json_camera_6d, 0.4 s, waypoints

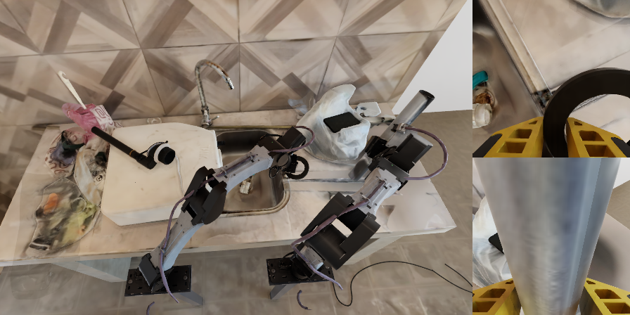R 474 -42 814, 31 -43 85, 90 43 -11, 42. L 193 27 960, 34 18 92, 89 24 -38, 16. Camera 908, -3 -55 -83
{"right": {"position": [0.474, -0.042, 0.814], "rotation": [0.320, -0.793, -0.518, 0.895, 0.432, -0.108], "gripper": 0.042}, "left": {"position": [0.193, 0.027, 0.960], "rotation": [0.296, -0.952, 0.080, 0.891, 0.245, -0.381], "gripper": 0.016}}

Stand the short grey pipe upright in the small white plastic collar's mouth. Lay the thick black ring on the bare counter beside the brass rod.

{"right": {"position": [0.474, -0.042, 0.814], "rotation": [0.319, -0.793, -0.518, 0.896, 0.431, -0.107], "gripper": 0.000}, "left": {"position": [0.225, 0.043, 0.998], "rotation": [0.342, -0.939, 0.042, 0.864, 0.296, -0.408], "gripper": 0.000}}
